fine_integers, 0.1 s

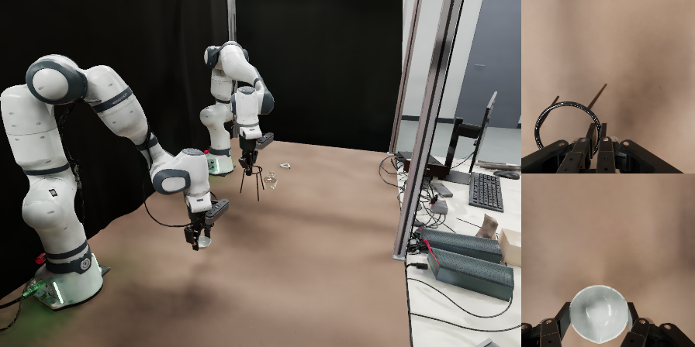R 300 -253 70, 0 1 -100, -12 -99 -1, 67. L 351 92 215, 1 2 -100, -12 -99 -2, 9. Camera 826 -1097 767, -31 86 -40, 94 33 0
30040,-25320,7026,-31277,1886,-36,6675,35134,9174,21544,-31118,1922,-76,927

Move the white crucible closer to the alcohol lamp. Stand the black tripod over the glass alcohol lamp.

30857,-20566,6534,-31359,2324,2,2630,34284,12396,22758,-31326,2324,-57,5
